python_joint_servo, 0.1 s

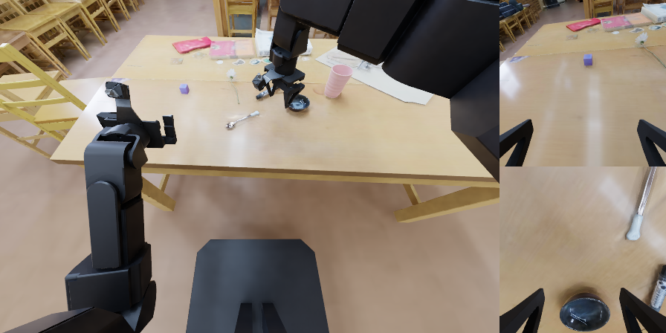R joints -85 6 87 -44 -7 89 13, 667 -71 99, -1 -1 -100, 79 61 -1, 71. L joints 1 -13 6 125 5 0 -56, 535 284 144, 94 10 -33, 6 -99 -15, 99. Torso joints 120. Base. Camera 219 25 437, 50 0 -87, 0 -100 -1
right.servo_j([-1.483, 0.110, 1.515, -0.772, -0.126, 1.551, 0.220])
right.gripper.move(0.071)
left.servo_j([0.022, -0.228, 0.103, 2.179, 0.093, 0.004, -0.982])
left.gripper.move(0.099)
torso.move(0.120)
base.move(0.000, 0.000, 0.000)

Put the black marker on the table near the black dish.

right.gripper.move(0.070)
base.move(0.010, 0.002, 0.000)
